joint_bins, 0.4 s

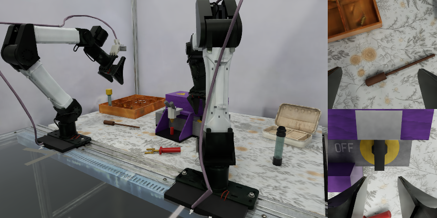R joints 33 97 76 -53 15 38, 299 -131 118, 38 -5 -92, -12 -99 1, 38. L joints 2 55 55 -43 15 11, 267 290 216, 74 -19 -65, -25 -97 0, 92. Camera -482 -471 350, 81 53 -26, 55 -84 -1

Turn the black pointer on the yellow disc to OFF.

128 127 127 129 128 128 102 129 128 128 128 128 129 255
